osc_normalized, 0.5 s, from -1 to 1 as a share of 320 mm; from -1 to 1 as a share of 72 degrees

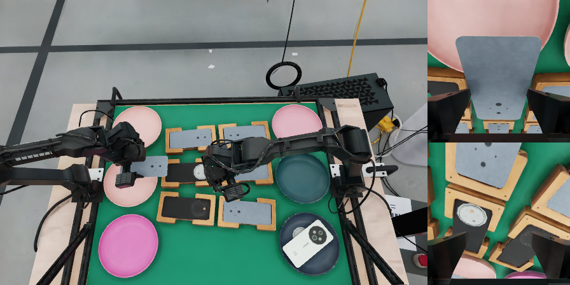R 11 -6 101, 1 39 -92, -94 -31 -15, 79. L 57 256 102, -1 -43 -90, 100 2 -1, 73. Camera -274 -6 989, 42 1 -91, -1 -100 -2

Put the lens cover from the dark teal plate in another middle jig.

[-0.141, -0.083, -0.042, -0.077, -0.076, 0.308, -1.00, 0.000, 0.000, 0.000, 0.000, 0.000, 0.000, 0.17]
